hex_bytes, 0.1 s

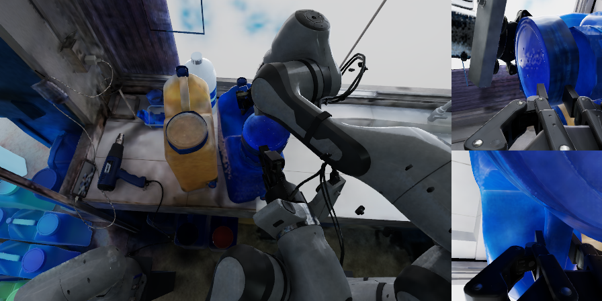R 77 625 440, -25 96 8, -96 -24 -16, 32. L 100 547 255, -20 30 93, 5 95 -30, 27. Camera 1034, 1 90 44, 100 -1 0

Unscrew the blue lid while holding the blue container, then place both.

800800800800800800FED8008008008057F980BFF6
